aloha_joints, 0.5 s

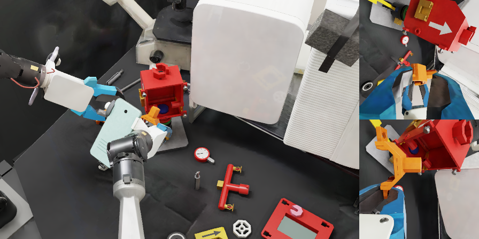R joints 43 70 -66 -18 47 91, 345 -84 225, 69 25 -68, 71 -7 70, 6. L joints -11 76 -87 -26 66 57, 323 41 278, 57 -57 -60, 66 -12 74, 31. Camera -191 -482 1119, 53 34 -78, 54 -84 0
[-0.199, 1.320, -1.511, -0.458, 1.148, 0.992, 0.23, 0.758, 1.223, -1.150, -0.311, 0.823, 1.597, 0.05]

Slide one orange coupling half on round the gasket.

[-0.199, 1.320, -1.511, -0.458, 1.148, 0.992, 0.23, 0.752, 1.228, -1.164, -0.309, 0.813, 1.582, 0.00]
